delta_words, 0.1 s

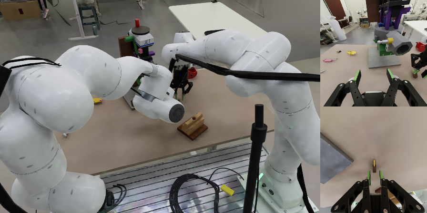R 103 790 965, -1 98 -20, 100 -1 -9, 32. L -83 697 851, -41 45 80, 90 3 44, 85. Camera 834, 0 66 75, 100 0 0

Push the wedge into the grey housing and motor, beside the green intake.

R left 1 down 9 ccw 1 open 1 L right 0 open 1
